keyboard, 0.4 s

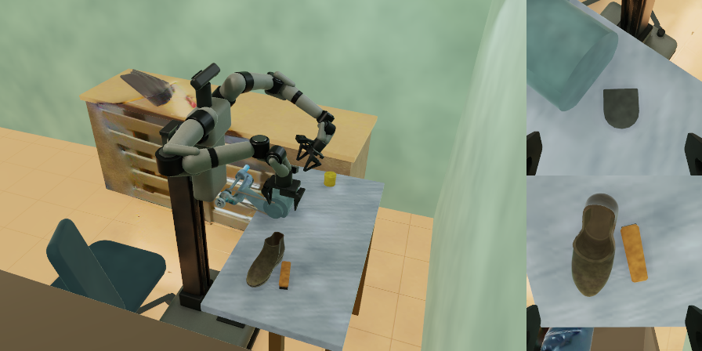R 67 975 1253, 0 100 1, 93 1 -36, 89. L 173 1112 1721, -61 77 -18, -27 1 96, 89. Camera 1250, 0 56 83, 100 0 0

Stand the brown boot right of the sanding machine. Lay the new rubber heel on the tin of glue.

R> a10 f66 w7 k1 e7 x19 L> a17 f47 w4 q1 x26
